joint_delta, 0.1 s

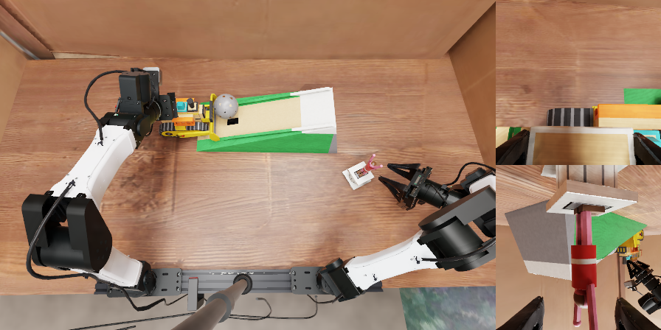R joints -58 123 82 -91 -61 46, 278 -419 117, 58 72 -38, -77 64 2, 42. L joints -6 102 75 -18 -3 -5, 489 209 155, 70 -3 -71, 0 -100 4, 63. Camera 53 -33 850, 33 0 -95, -1 -100 0

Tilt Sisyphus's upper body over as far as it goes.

R500500500500499500501 L471502489528609408459
